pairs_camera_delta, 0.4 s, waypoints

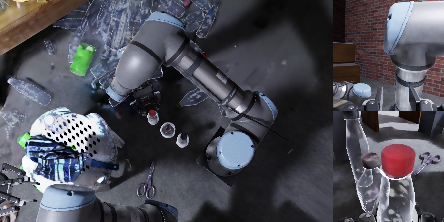R -63 22 1771, 35 88 33, -92 39 -8, 45. L -345 209 1034, 99 6 -9, -8 96 -26, 40. Camera 1844, 0 -21 -98

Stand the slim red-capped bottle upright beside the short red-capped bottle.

R: position x=+1 y=+4 z=+17 rotation rx=-0.1 ry=+0.2 rz=+0.0 grip=-40 | L: position x=+0 y=+0 z=+0 grip=-1
